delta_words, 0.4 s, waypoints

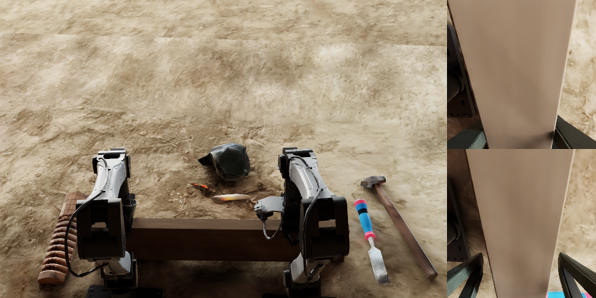R 185 1140 995, 2 100 -3, 3 3 100, 80. L -270 1150 1006, -1 100 -2, 2 2 100, 40. Camera 1266, 0 65 76, 100 0 0

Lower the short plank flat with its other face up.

R left 1 down 6 away 3 tipaway 1 ccw 1 open 1 L right 0 tipaway 0 close 40
